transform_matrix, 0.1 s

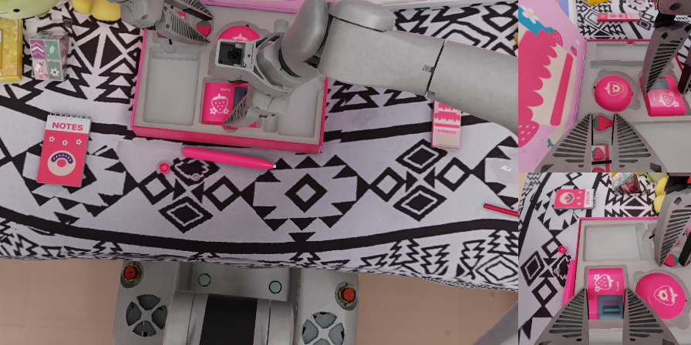R 436 26 68, 0 38 -93, 100 1 0, 63. L 558 91 69, 0 -55 -84, -100 1 0, 35. Base. Camera 130 -47 1084, 18 2 -98, 10 -100 0
right matrix: -0.009 1.000 -0.002 0.436 0.926 0.009 0.377 0.026 0.377 0.002 -0.926 0.068; gripper: 0.063
left matrix: -0.009 -1.000 -0.002 0.558 -0.838 0.008 -0.546 0.091 0.546 -0.003 -0.838 0.069; gripper: 0.035
base: 0.000 0.000 0.000

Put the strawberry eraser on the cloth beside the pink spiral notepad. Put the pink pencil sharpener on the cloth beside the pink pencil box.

right matrix: -0.009 1.000 -0.001 0.436 0.926 0.009 0.376 0.026 0.376 0.003 -0.926 0.071; gripper: 0.058
left matrix: -0.009 -1.000 -0.002 0.558 -0.838 0.008 -0.546 0.091 0.546 -0.003 -0.838 0.070; gripper: 0.030
